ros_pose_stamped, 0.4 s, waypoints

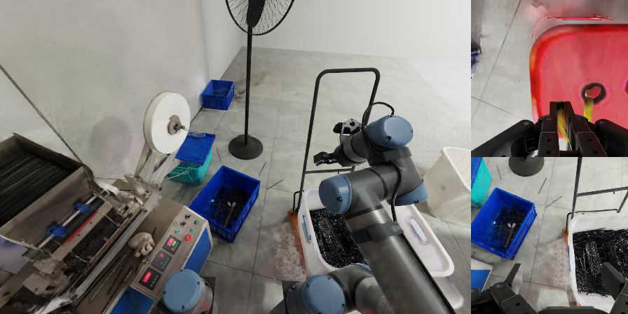R 376 -281 1113, 48 0 -88, -1 -100 -1, 88. L -403 -344 438, 5 -14 -99, 95 32 0, 11. Camera -118 43 1648, 69 4 -72, 5 -100 -1
right_pose: {position: {x: 0.3762, y: -0.2806, z: 1.1133}, orientation: {x: -0.969, y: 0.007, z: -0.247, w: 0.004}}
right_gripper: {position: 0.0875}
left_pose: {position: {x: -0.4030, y: -0.3438, z: 0.4376}, orientation: {x: 0.582, y: 0.810, z: -0.043, w: 0.060}}
left_gripper: {position: 0.0112}

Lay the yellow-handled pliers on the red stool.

right_gripper: {position: 0.0876}
left_pose: {position: {x: -0.4118, y: -0.3379, z: 0.3710}, orientation: {x: 0.582, y: 0.810, z: -0.044, w: 0.060}}
left_gripper: {position: 0.0000}
